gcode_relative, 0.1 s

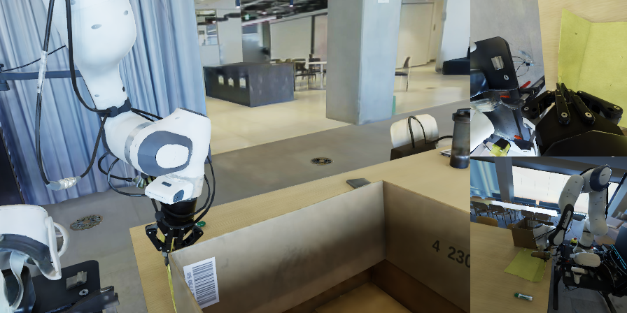R 350 186 89, -27 1 -96, 96 -6 -27, 9. Camera 277 -449 543, 35 88 -33, 92 -39 -6

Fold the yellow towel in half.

G91 G1 X17.3 Y-0.2 Z16.6 A0.0 B0.0 C-0.2 S0.0
